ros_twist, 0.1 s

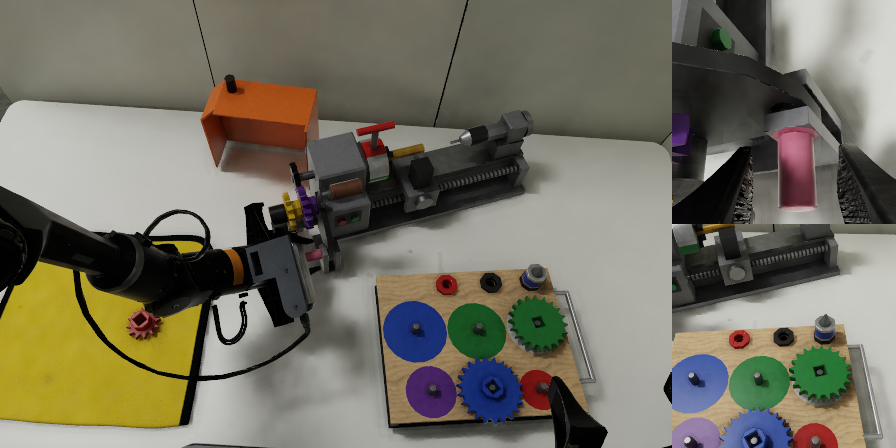R 117 -285 267, 86 13 -50, 11 -99 -7, 100. L 332 7 58, 49 -65 -59, -87 -32 -37, 33. Camera 6 -54 708, 51 3 -86, 6 -100 0

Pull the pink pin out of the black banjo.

right_twist: {linear: {x: 0.000, y: 0.000, z: 0.000}, angular: {x: 0.00, y: 0.00, z: 0.00}}
right_gripper: {position: 0.100}
left_twist: {linear: {x: 0.000, y: -0.004, z: 0.002}, angular: {x: 0.01, y: 0.04, z: -0.02}}
left_gripper: {position: 0.032}
